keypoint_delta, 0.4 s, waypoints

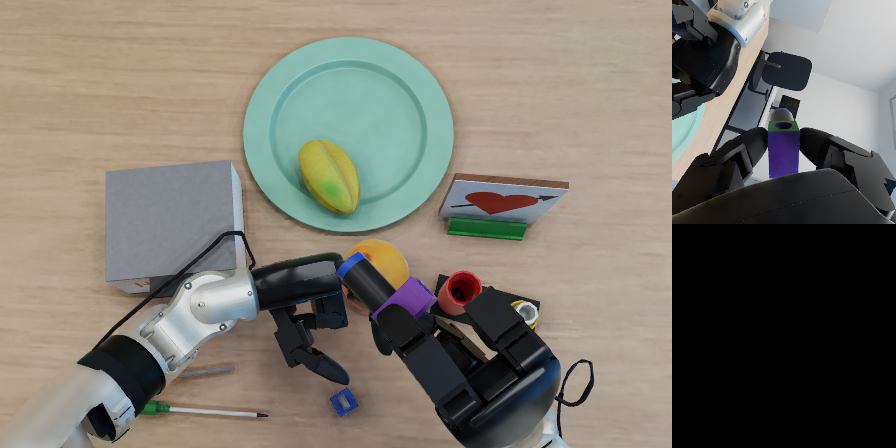R 37 483 67, -67 7 74, -27 -95 -15, 23, tips -7 65 133, -8 96 128, -46 39 61. L 12 615 43, 56 20 -80, 82 0 57, 35, tips 4 63 125, 4 106 131, 44 45 57. Camera 728, -2 96 27, 100 2 0

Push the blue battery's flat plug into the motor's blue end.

R500500500494480497506520503i500500500 L500491450454633560439631558t500500500i500499500
